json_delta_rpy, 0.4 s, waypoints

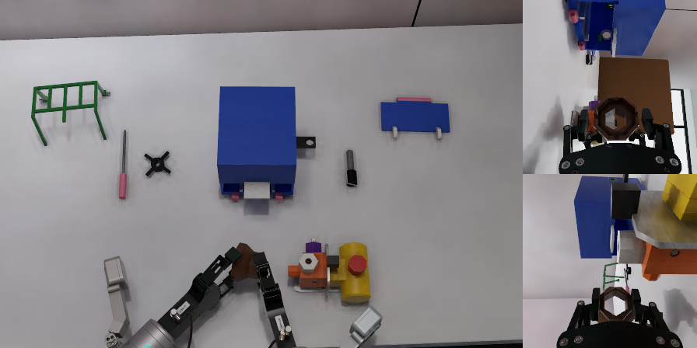R 443 -53 74, 98 19 -6, -6 -3 -100, 36. L 448 -10 72, 66 -75 -2, 5 2 100, 63. Camera 114 -25 1039, 45 -4 -89, -9 -100 0

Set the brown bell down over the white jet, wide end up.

{"right": {"position": {"x": 0.0, "y": 0.2, "z": -0.5}, "grip": 0.00}, "left": {"position": {"x": 2.0, "y": -1.8, "z": 0.2}, "rotation": {"roll": 0.0, "pitch": -0.1, "yaw": -0.1}, "grip": 0.19}}
